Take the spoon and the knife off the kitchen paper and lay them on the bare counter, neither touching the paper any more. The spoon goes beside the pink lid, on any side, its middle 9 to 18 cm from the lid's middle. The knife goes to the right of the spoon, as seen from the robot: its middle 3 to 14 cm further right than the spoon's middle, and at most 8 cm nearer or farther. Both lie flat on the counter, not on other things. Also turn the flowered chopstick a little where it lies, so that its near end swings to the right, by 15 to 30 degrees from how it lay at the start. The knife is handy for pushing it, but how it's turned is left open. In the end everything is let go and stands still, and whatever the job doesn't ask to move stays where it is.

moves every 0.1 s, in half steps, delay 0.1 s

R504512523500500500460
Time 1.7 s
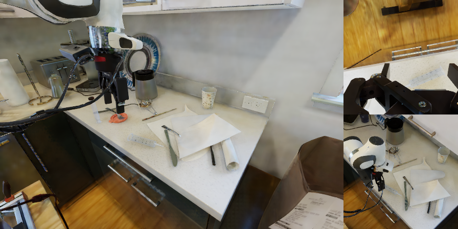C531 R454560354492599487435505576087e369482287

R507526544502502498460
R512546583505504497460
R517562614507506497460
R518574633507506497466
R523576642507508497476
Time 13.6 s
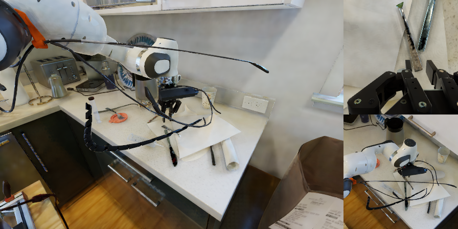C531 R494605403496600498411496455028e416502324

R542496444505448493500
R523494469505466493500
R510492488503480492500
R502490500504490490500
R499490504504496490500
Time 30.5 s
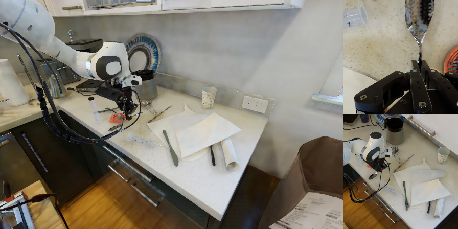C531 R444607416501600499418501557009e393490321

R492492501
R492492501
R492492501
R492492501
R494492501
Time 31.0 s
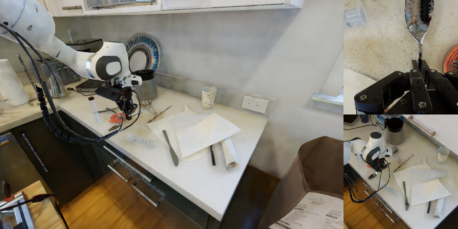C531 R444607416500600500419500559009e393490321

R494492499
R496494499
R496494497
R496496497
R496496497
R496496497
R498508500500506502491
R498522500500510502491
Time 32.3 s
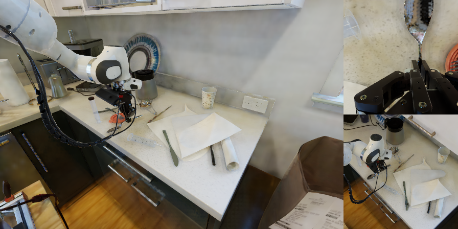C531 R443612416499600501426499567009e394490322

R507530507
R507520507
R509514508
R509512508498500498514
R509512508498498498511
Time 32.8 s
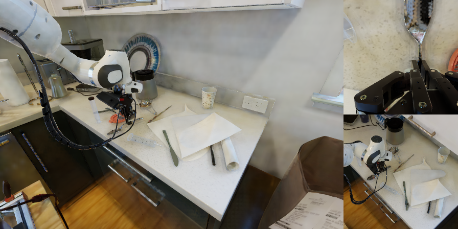C531 R443614416498600500427498568009e395491323

R509512508498498498511
R507512507
R507512507
R507512507
R509512506
R509512506
R509510506
R507510505
R507510505
R507510505
R507510505
R509510506
R509508506
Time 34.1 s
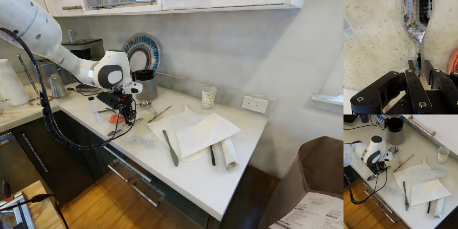C531 R443615416499600500427499568020e395491323

R507506505
R507502505
R505500505
R505500505
R505500505
R506500503
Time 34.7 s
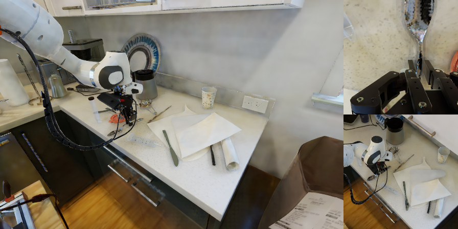C531 R443616416499600500426499567020e395492324

R504502503
hold
hold
hold
hold
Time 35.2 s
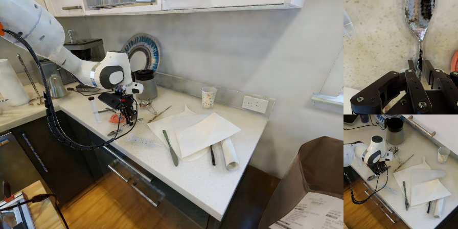C531 R444616417499600500426499567020e396492324

R500472498500496500512
R500444498500492500512
R516418487500470500508
R529398470498448502500
R564414444498432502500
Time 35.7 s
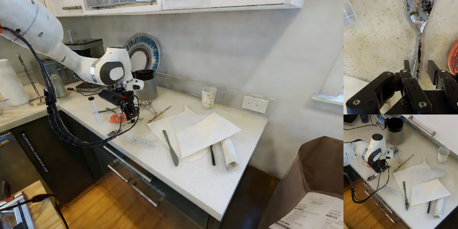C531 R446609418501600501420500560032e395491323

R592438424497426504500
R612472411499424504500
R621494409499422506500
R621502411499422508500
R619506421499422508500
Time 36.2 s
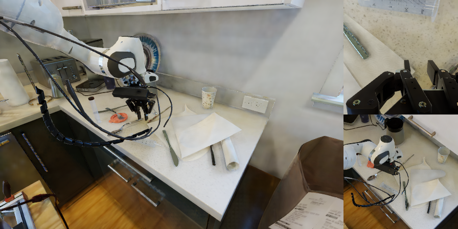C531 R469602403503600499402503518032e398490318

R615508430501424508500
R612508436501426508500
R590508450501438508500
R567504465501452508500
R533502485503468509500
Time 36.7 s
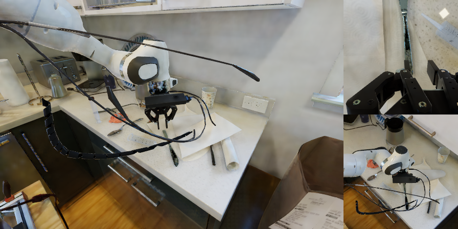C531 R490604390502600499402502479032e405493317

R511498498503480507500
R495496503503488507500
R491494505503492507500
R489494504503494507500
R489494504503494507500
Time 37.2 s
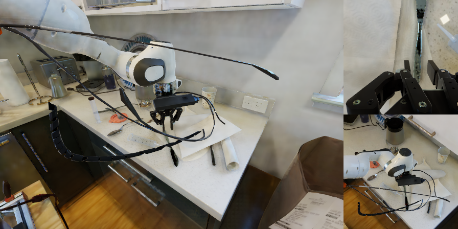C531 R493604389502600499404502473032e407494317

R489494502503494507500
R489496502503494507500
R489496502503494507500
R489496502503494507500
R489496502503494507500
R489496502503494507500
R489496504503496507500
R491496503501498506500
R496496501
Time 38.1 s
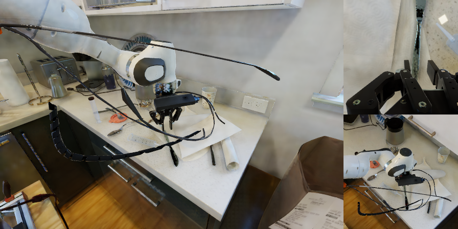C531 R492604389500600499405500470032e407494317

hold
hold
hold
hold
hold
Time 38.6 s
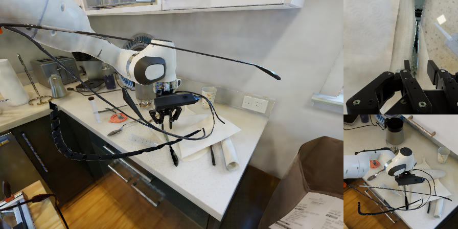C531 R492604389499600499405499470032e407494317

hold
hold
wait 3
R501516496
R499534494502502498500
R500556488
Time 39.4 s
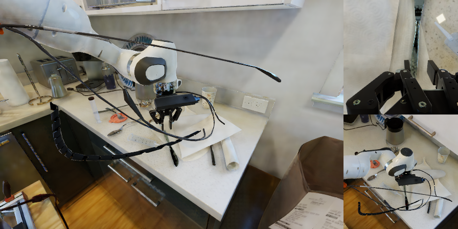C531 R492605389498600499405498470032e408494317

R500572486
R502570488
R501562492
R503542496
R504526499
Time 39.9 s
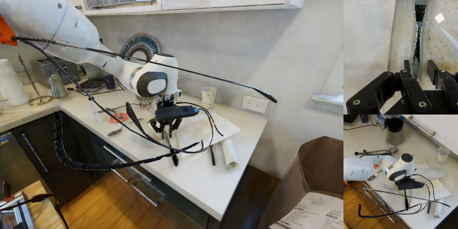C531 R491616388497600499404497471032e411496318

R504512499501502494500
R504506499501502494500
R504506499501502494500
R504506499501502494500
R504506499501502494468
R504506499501502494468
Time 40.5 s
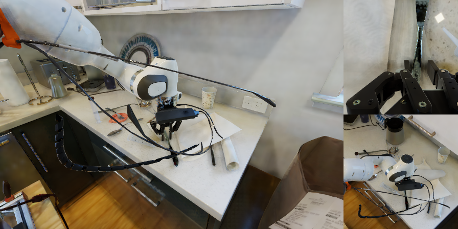C531 R491617388497600500404497471028e412497319

R503508496501502494472
R497508493500500498481
R495508493498500498487
R495506493498500498487
R495506493498500498487
R495506493
R495506493
R495506493
R495506493
R495506493
R495506493
R495506493
R495506493
R495506493
R495506493
R495506493
R495506493
R495480493
R495454493
R483416503498524498490
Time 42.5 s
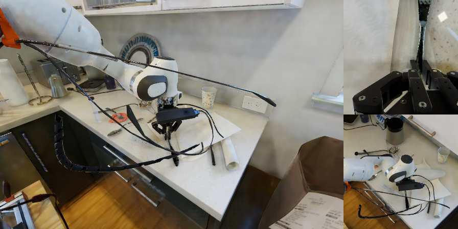C531 R492616389499600501404499471013e411496318

R469382513498544500490
R434382542498560502490
R406398565498566502490
R384434584498564502490
R375462591498564502490
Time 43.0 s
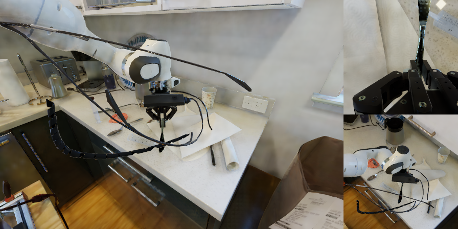C531 R483601398500600502400500503013e404493318

R373482590497562504490
R374488584495560503490
R388508572495564503490
R402528563496566501490
R439544536496550501490
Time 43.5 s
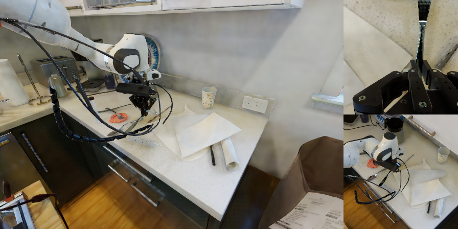C531 R460601416499600502409498540013e399492322

R473554518496534499490
R499540504498520498490
R511520498498510498490
R511504498499506496490
R509492497
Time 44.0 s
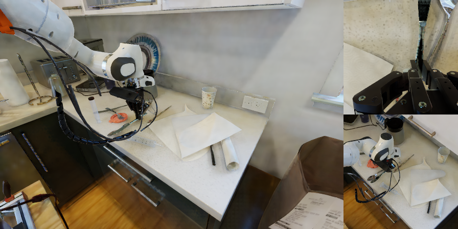C531 R456609419497600501415497552013e399494326

R508490499
R509490497
R507490497
R507490497
R507490497
R507490497
R507490497
R507490497
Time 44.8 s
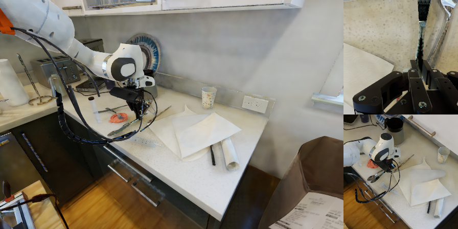C531 R456609419498600501415498553013e399494326

R505490497
R502492498
R500494498
R500496498
hold
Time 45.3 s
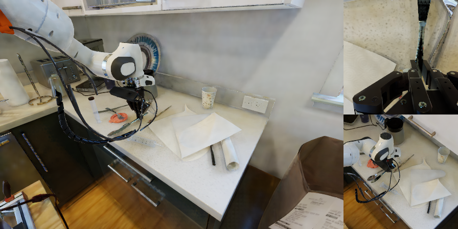C531 R457608419499600501416499554013e399494326

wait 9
R498512500
R499524504
R501538506498498500490
R502552511
R502556512
R504554513
R504544511
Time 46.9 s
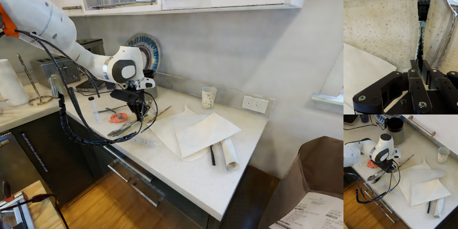C531 R457613419500600499415500553013e400495327

R504532511
R502522511
R502516511
R502514511502500500514
R503514509502500500511
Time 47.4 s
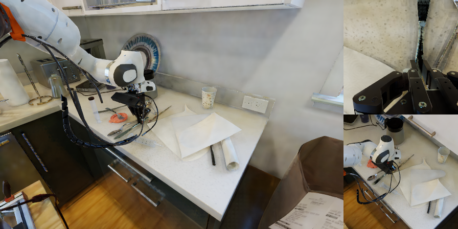C531 R457616419499600499415500553013e402496328

R503512509502500500511
R503512507
R501512506
R501512506
R501512506
R501512506
R501512506
R501512506
R501510506
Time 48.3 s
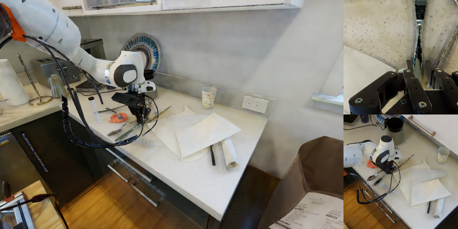C531 R458616419500600500415500553024e402496328

R499508504
R499504504
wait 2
R502478502
R502456502
R498416498500500500535
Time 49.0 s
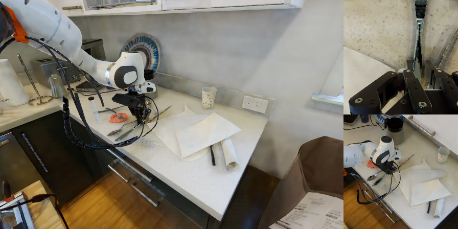C531 R458616420500600500415500553024e401496328

R492382488500500502535
R482360477498500502532
R474352471497500504523
R470376471499498506513
R470402475499498508500
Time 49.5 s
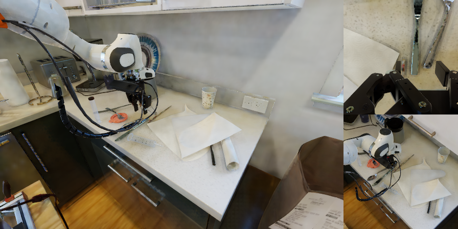C531 R459596419503600501416502554060e397492323

R473442481499498508500
R478470486499496508500
R479486490499496508500
R481492491499496508500
R481492491499496508500
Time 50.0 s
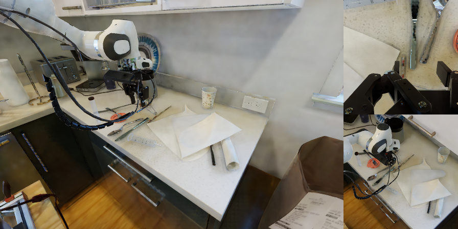C531 R458589418503600501416502554059e394490320

R481492491499496508500
R481492491499496508500
R481492491499496508500
R483490493499496508500
R489490494
R494490497
R498492500
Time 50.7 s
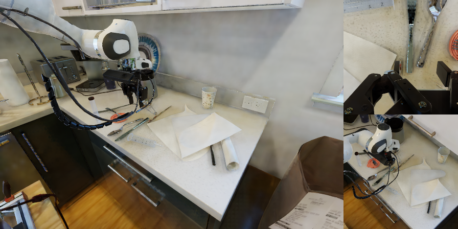C531 R455589417500600500415500553059e394490320

R500494500
R500494500
R500496500
R500496500
R500496500
R500496500
R500496500
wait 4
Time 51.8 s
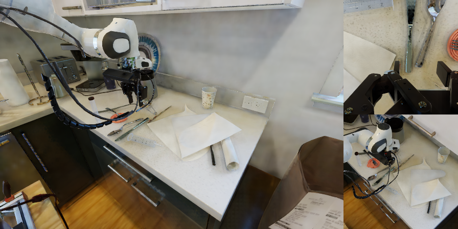C531 R455588417499600500415499552059e394489319

hold
hold
hold
hold
hold
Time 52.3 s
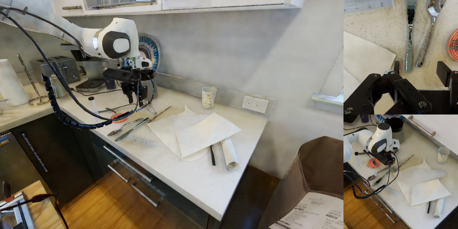C531 R455588417499600500415499552059e394489319

hold
hold
hold
hold
hold
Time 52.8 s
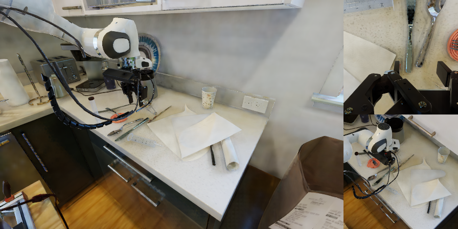C531 R455588417499600500415499552059e394489319

hold
hold
hold
hold
hold
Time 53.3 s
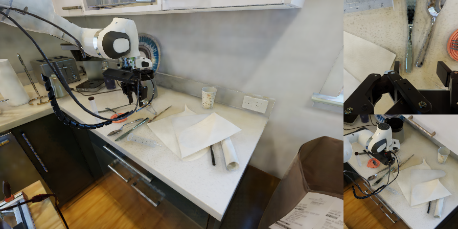C531 R455588417499600500415499552059e394489319

done
